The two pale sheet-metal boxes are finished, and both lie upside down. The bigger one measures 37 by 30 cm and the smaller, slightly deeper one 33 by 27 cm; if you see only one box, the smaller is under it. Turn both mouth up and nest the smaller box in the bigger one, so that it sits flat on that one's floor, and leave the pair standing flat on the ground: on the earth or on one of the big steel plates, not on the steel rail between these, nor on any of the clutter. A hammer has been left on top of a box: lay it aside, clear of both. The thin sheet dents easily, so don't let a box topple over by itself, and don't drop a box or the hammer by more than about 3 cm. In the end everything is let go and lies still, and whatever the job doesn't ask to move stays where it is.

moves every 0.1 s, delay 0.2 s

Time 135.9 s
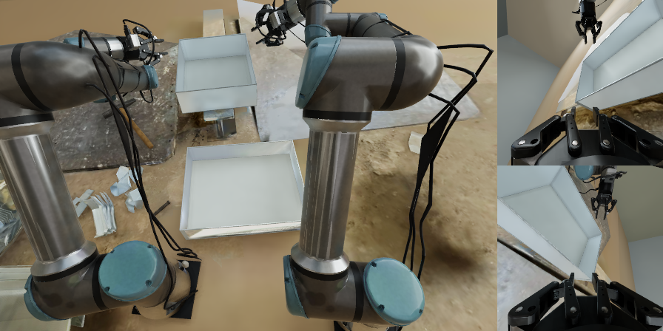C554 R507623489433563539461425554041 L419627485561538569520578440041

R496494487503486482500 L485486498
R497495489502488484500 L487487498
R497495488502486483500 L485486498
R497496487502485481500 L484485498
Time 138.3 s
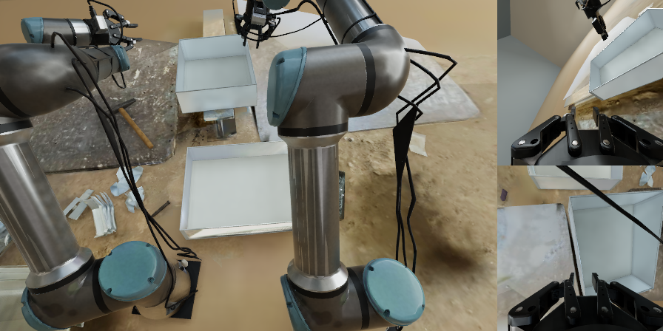C554 R503623474482596520402481504041 L401612483561538569520578440041

R499503497501495493500 L495494499
R499503497501496494500 L495494499
R499502498500496495500 L496495499
R499502498500496495500 L496495499
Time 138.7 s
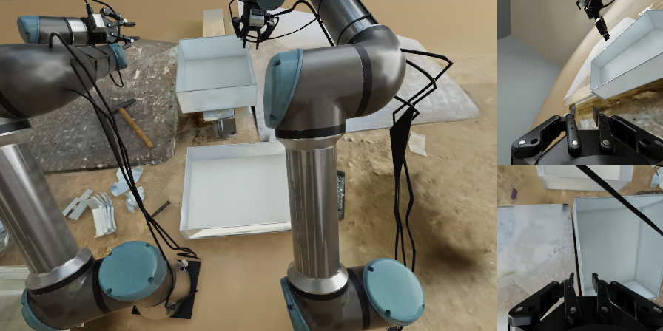C554 R503624472488597520401488499041 L400611483561538569520578440041

R499502498500497496500 L496495499
R499502498500497496500 L496495499
R499503498500497496500 L496495499
R499503498501497496500 L496495499
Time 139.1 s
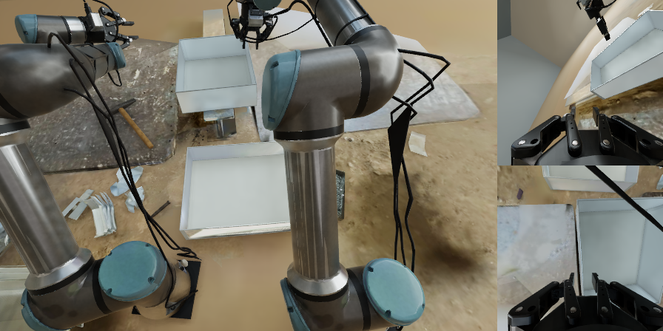C554 R502624472491598520400492496041 L399610483561538569520578440041

R499503498501497496500 L497495499
R500503498501497496500 L497495499
R500502499500497496500 L497496499
R500501499500497496500 L497496499
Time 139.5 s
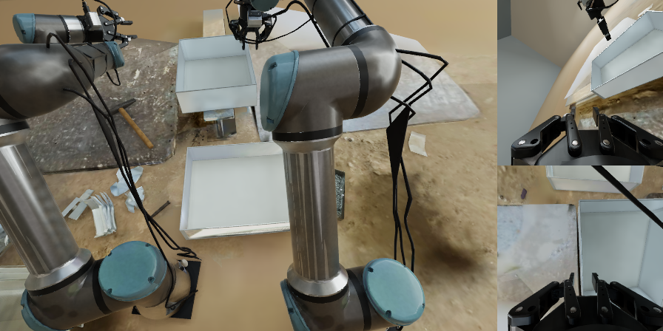C554 R502624471494598520400495493041 L398609483561538569520578440041

R499500498500497496500 L497496499
R499500499501497496500 L497496500
R499502499500498497500 L498496500
R499502500 L498496500
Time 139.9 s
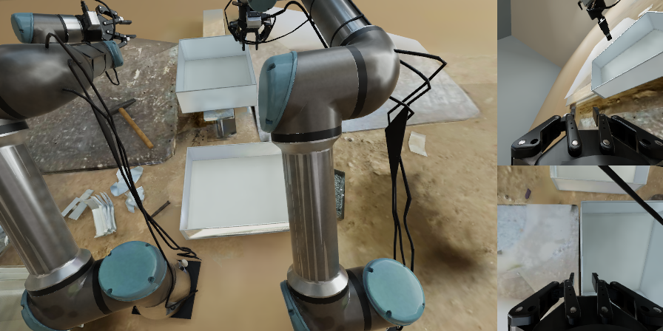C554 R502624471496598520400498491041 L397609483561538569520578440041

R500502500 L499497500
R500502500 L499498499
R500502500
R500502501
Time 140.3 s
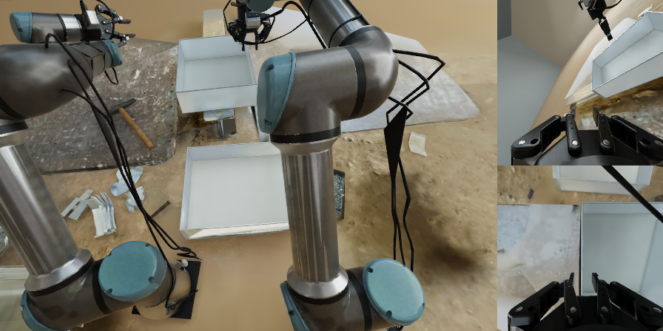C554 R502624470498598520401500490041 L397608483561538569520578440041

R500502501
R500502501
R500502501
R500502501
R500502501
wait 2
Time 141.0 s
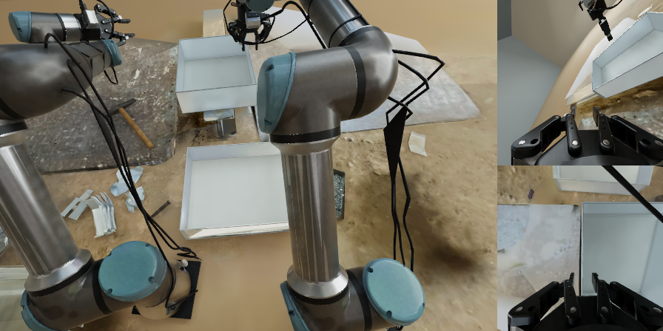C554 R502624470498598520401500490041 L396608483561538570520578440041

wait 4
R499506500
R499511500
R499516501
R499519500
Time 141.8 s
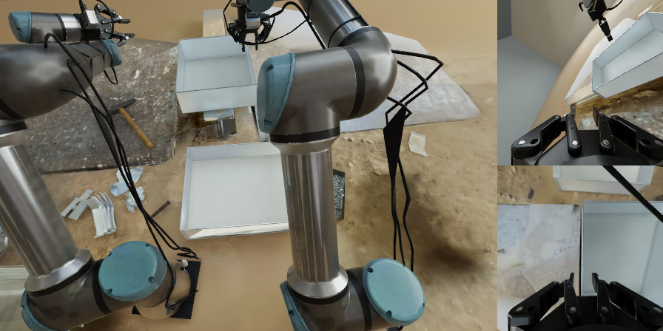C554 R502625471498598520401500490041 L396608483561538569520578440041

R499519501
R499519501
R500517501
R500516500
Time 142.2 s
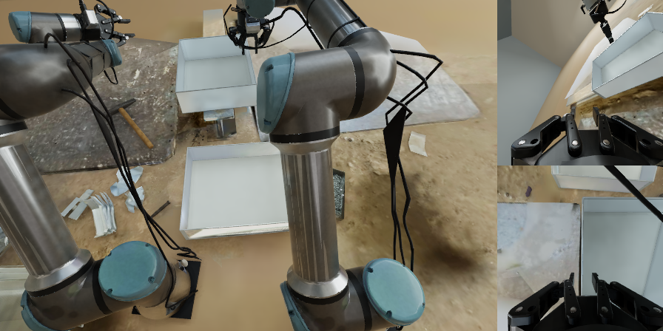C554 R502629471498598520401500489041 L396608483561538569520578440041

R500514500
R500513500
R500512500
R500511500
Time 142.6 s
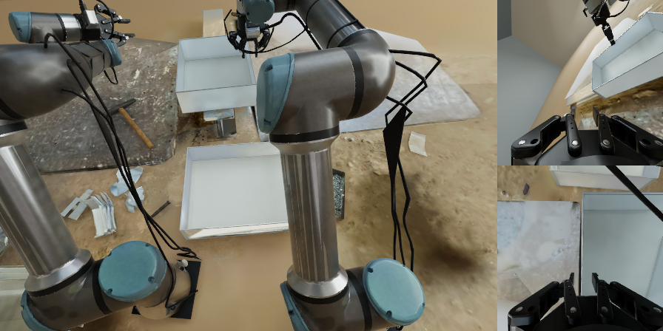C554 R502632471498598520401500489041 L396608483561538569520578440041

R500510500
R500510499
R500509499
R500508499
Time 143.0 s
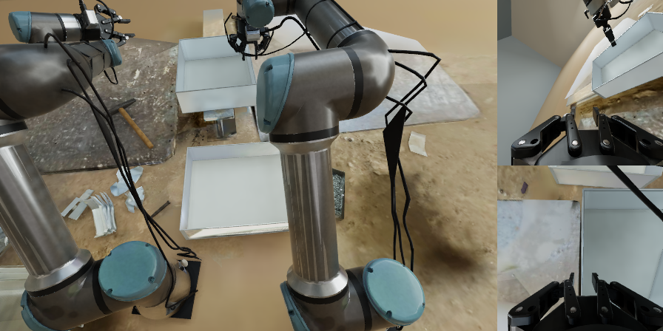C554 R502634471498598520401500489041 L396608483561538569520578440041

R500507500
R500507500
R500506500
R500506499
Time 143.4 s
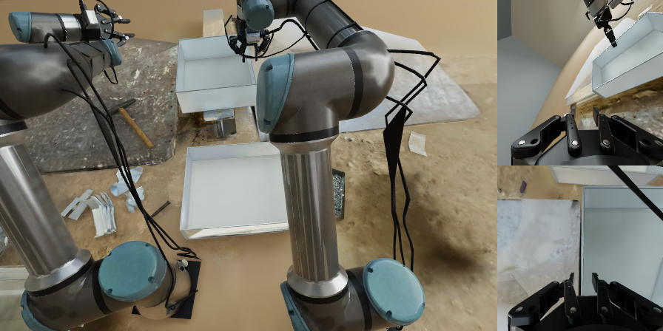C554 R502636471498598520401500489041 L396608483561538569520578440041

R500506499
R500506499
R500506499
R500506500
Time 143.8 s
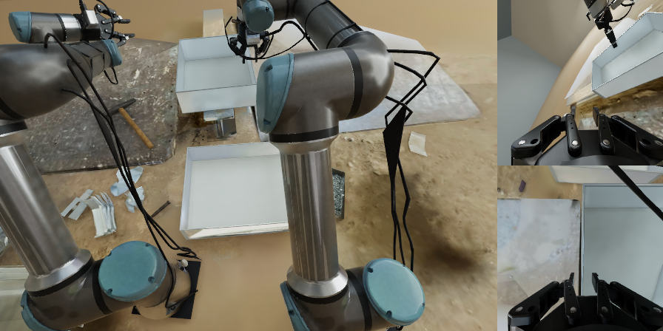C554 R502637471498598520401500489041 L396608483561538569520578440041

R500506500
R500506500
R500506500
R500505499
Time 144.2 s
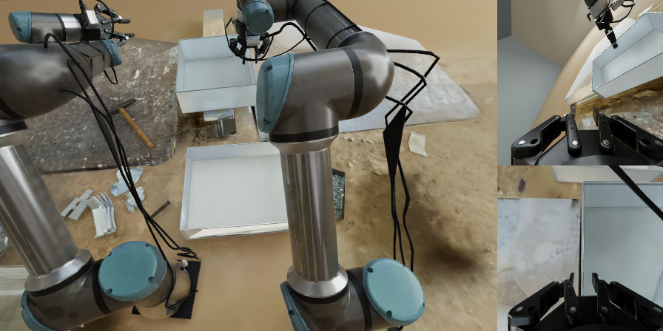C554 R502638471498598520401500489041 L396608483561538569520578440041

R500504499
R500503499
R500502499
hold
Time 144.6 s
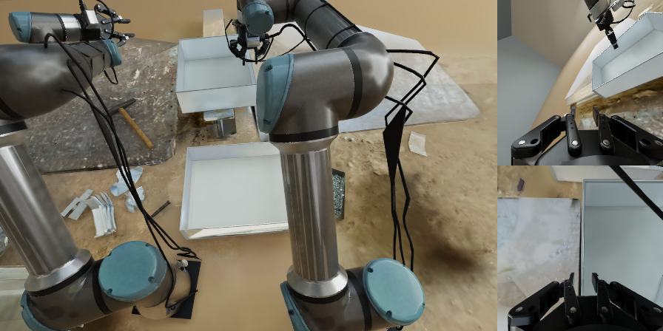C554 R502639471498598520401500489041 L396608483561538569520578440041

hold
hold
hold
R500499500500500500460
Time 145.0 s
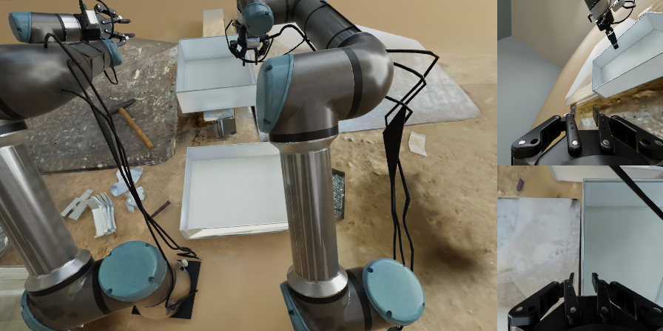C554 R502640471498598520401500490041 L396608483561538569520578440041

R500499500501500500460
R500499501501500500460
hold
R500498501500500500471
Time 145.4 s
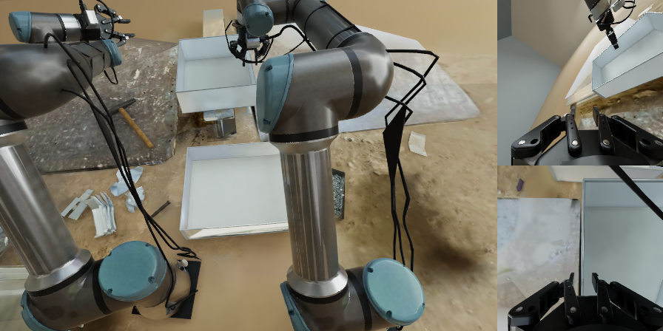C554 R502640471498598520401500490035 L396608483561538569520578440041

R500497500500500500485
R500497500
R500497500
R500497500
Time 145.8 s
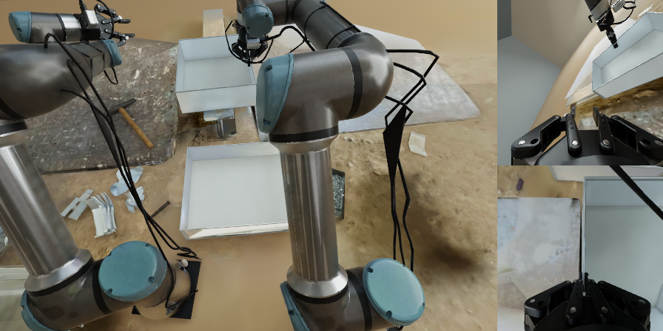C554 R502640471498598520401500490003 L396608483561538569520578440041

R500497501
R500498501
R500498501
R500498501
R500492501
R500487501
R500473501
R500462501
R500452500
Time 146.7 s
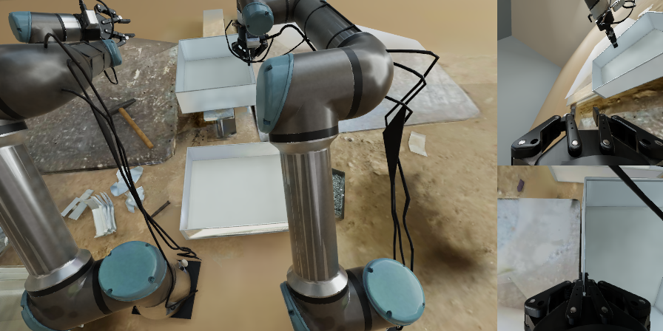C554 R502639471498598520401500490003 L396608483561538569520578440041

R500444500
R500448500
R500453500
R500466500
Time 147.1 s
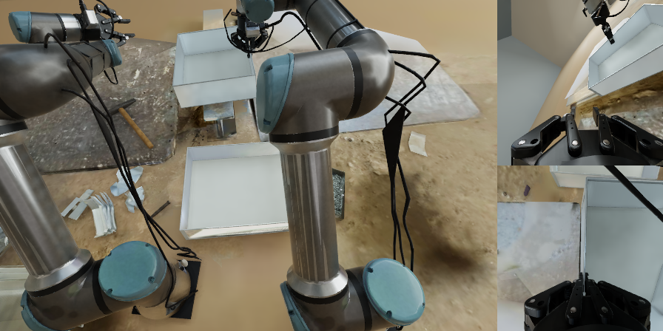C554 R502630471498598520401500490003 L396608483561538569520578440041

R500477500
R500487500
R500493501
R500496501
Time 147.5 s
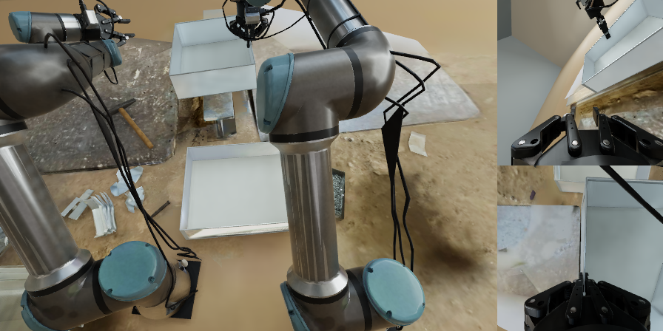C554 R502621471498598520401500490003 L396608483561538569520578440041

hold
hold
hold
R500502500
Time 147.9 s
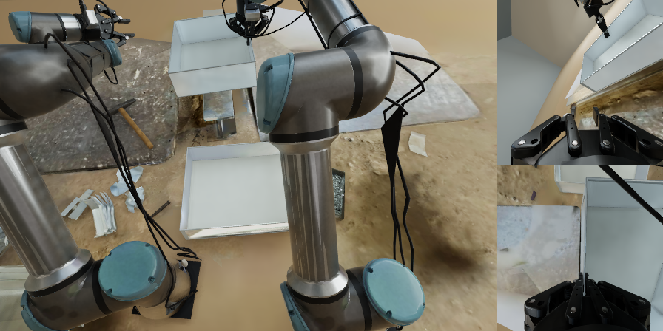C554 R502619471498598520401500490003 L396608483561538569520578440041

R500502500
R499502499500499500497
R498503494500496500497
R496503487499491499497
R494502477498485499497
R492500467498479499497
R490502457497473499497
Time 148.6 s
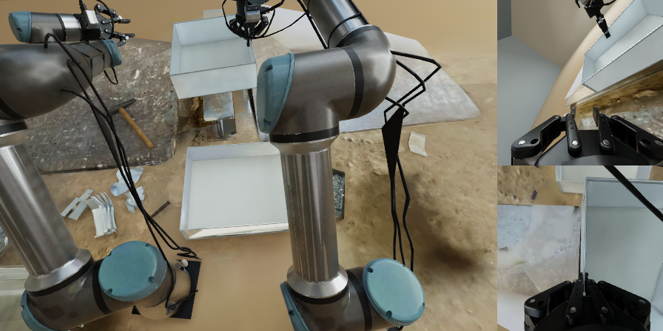C554 R502620470498598520401501487003 L396608483561538569520578440041

R488504447496467499497
R487506438496463499497
R487508430496459499497
R487510423496456500497
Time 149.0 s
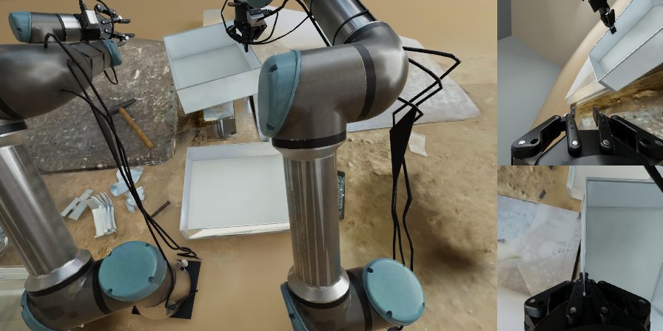C554 R499621461495598517406501466003 L396608483561538569520578440041

R487512417497454500497
R488514412497452501497
R489516408498451502497
R490519406498452503497
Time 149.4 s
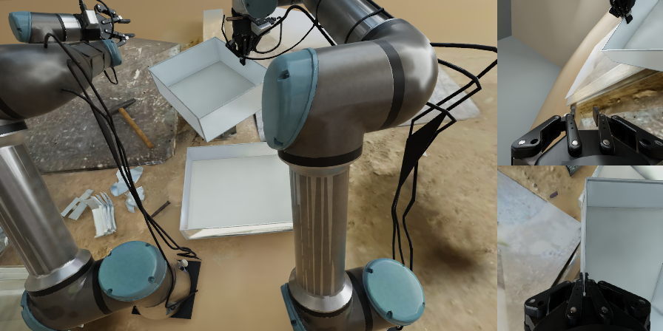C554 R496623444491599511424500436003 L396608483561538569520578440041

R491520406498453503497
R493522408499455504497
R494522411499457504497
R496522417500461505497
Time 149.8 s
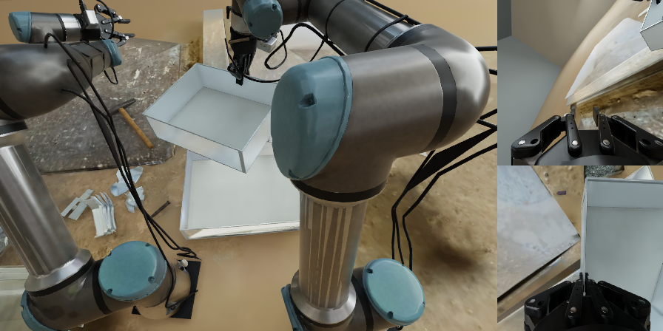C554 R493627422486599504455497411003 L396608483561538569520578440041

R497520425500465505497
R498518435500470504497
R498515447500476503497
R499512460500483503497
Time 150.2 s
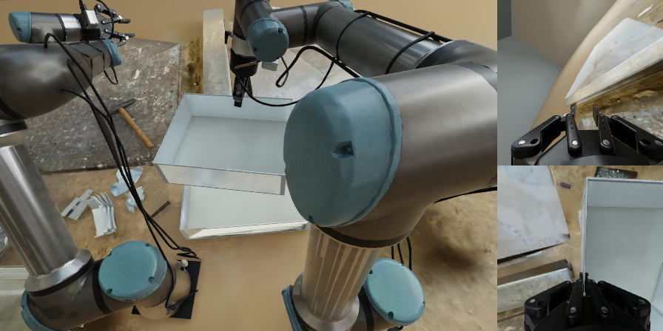C554 R492632402482598498487496401003 L396608483561538569520578440041

R499508474500489502497
R500505484500494501497
R500503491500497501497
R500502495
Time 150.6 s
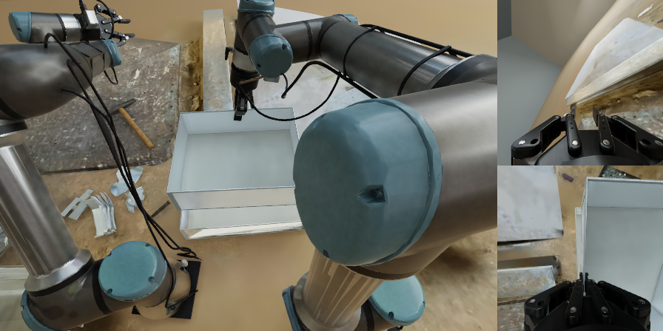C554 R491635392480598495503496400003 L396608483561538569520578440041

R500501496
R500501497
R500501498
R500501498
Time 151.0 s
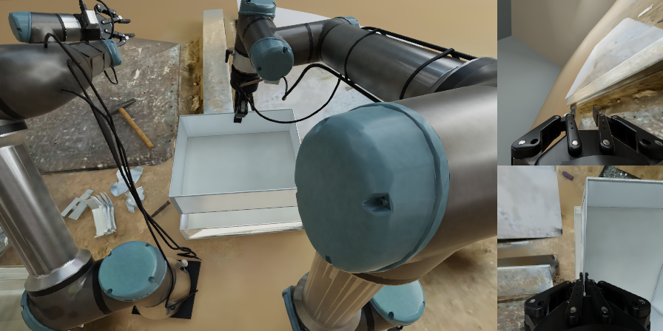C554 R491635391479598495505496400003 L396608483561538569520578440041

hold
R500504499
R500508499
R500511499
R500514500
R500516500
R500517501
R500518501
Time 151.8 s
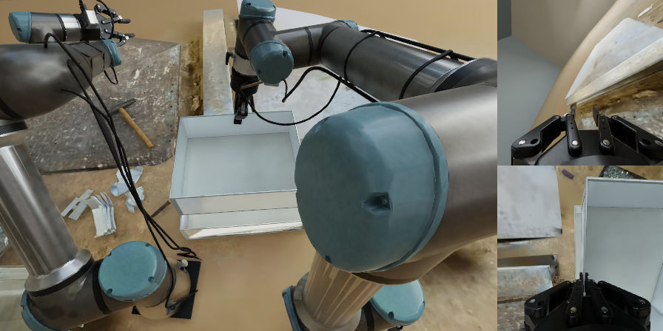C554 R491637391479598495505496400003 L396608483561538569520578440041

R500518501
R500518501
R500517500
R500517500
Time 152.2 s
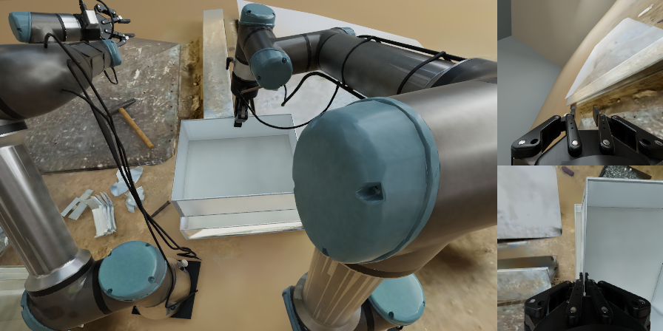C554 R491641391479598495505496400003 L396608483561538569520578440041

R500517500
R500517501
R500518501
R500518500
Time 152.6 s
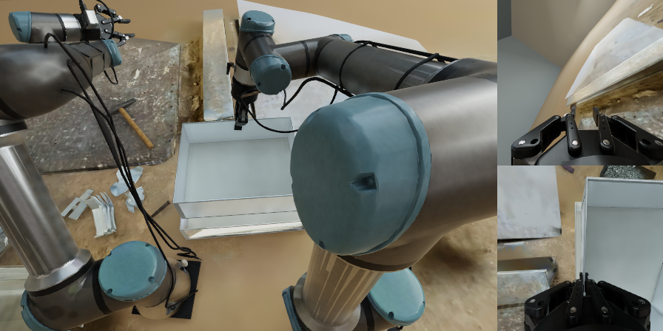C554 R491644392479598495505496400003 L396608483561538569520578440041

R500518500
R500517499
R500517499
R500517499
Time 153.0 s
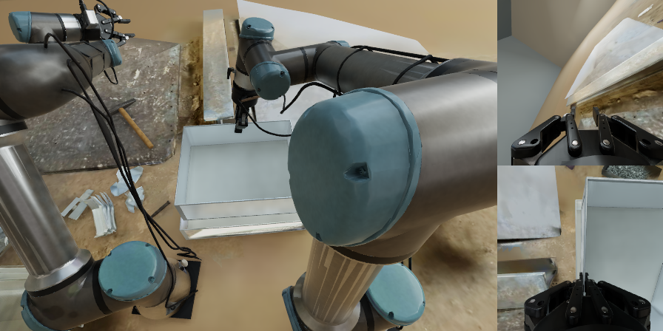C554 R491648392479598495505496400003 L396608483561538569520578440041

R500517499
R501517498
R501517498
R501517498
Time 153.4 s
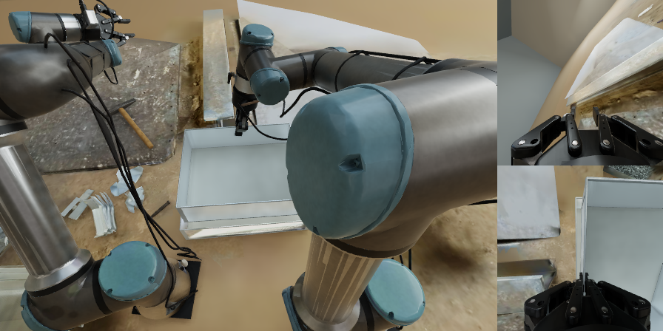C554 R491652392479598495505496400003 L396608483561538569520578440041

R501517497
R500517497
R500517497
R500517497
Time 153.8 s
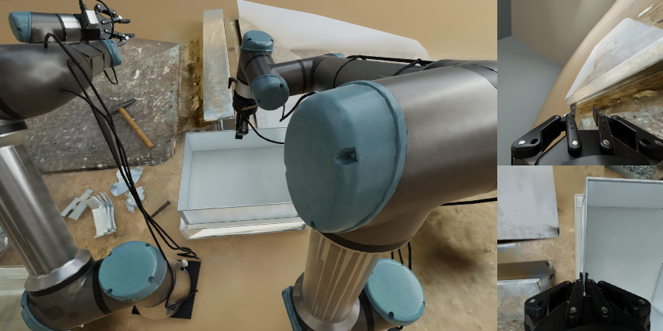C554 R491655392479598495505496400003 L396608483561538569520578440041

R500517497
R500517497
R500517497
R501516497
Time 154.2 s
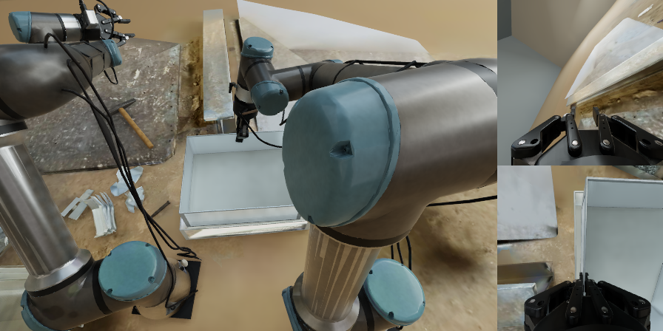C554 R491659391479598495505496400003 L396608483561538569520578440041

R501516497
R500517497
R500517498
R500517498
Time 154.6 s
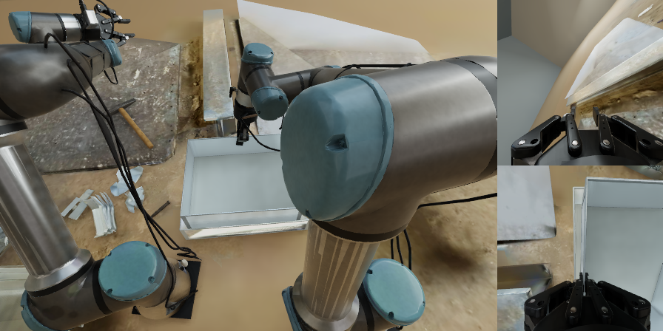C554 R491662391479598495505496400003 L396608483561538569520578440041

R500517498
R500517498
R500517498
R500514498
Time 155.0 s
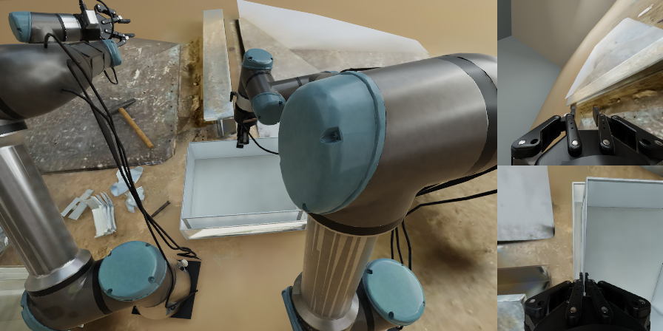C554 R491666391479598495505496400003 L396608483561538569520578440041

R500513498
R500513498
R500512498
R500512499
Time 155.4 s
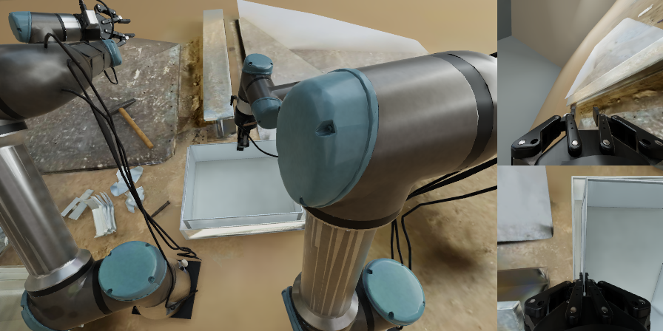C554 R491669391479598495505496400003 L396608483561538569520578440041

R500511499
R500510499
R500510498
R500509498
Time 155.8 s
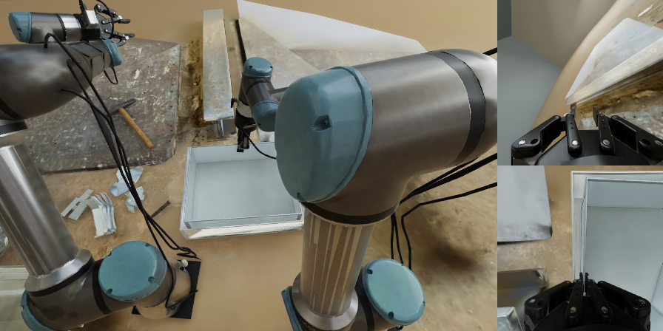C554 R491672391479598495505496400003 L396608483561538569520578440041

R500509498
R500509498
R500500500
R500500500500500500497
